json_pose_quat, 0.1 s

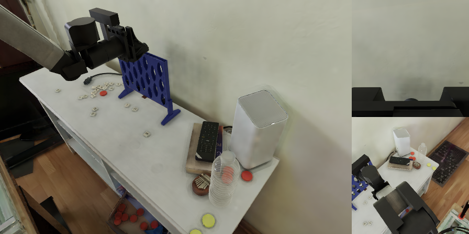R 584 -41 267, 100 9 -1, 9 -100 1, 27. Camera 206 -599 585, 49 54 -69, 71 -70 -5
{"arm": {"position": [0.584, -0.041, 0.267], "rotation": [0.028, -0.710, -0.035, -0.703], "gripper": 0.027}}

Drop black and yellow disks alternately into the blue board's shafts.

{"arm": {"position": [0.585, -0.039, 0.271], "rotation": [0.026, -0.707, -0.026, -0.706], "gripper": 0.020}}
